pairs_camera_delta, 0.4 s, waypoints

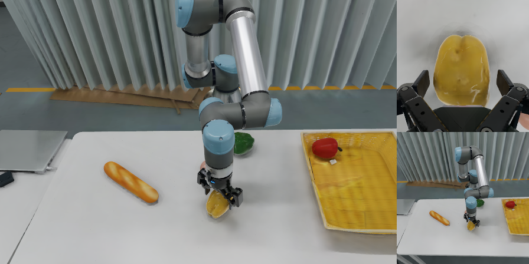R 67 217 884, 6 71 70, -79 -40 46, 88. Camera 824, -6 -71 -70

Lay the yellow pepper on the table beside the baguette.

position x=+0 y=+8 z=+10 rotation rx=+0.1 ry=-0.1 rz=-0.1 grip=-1
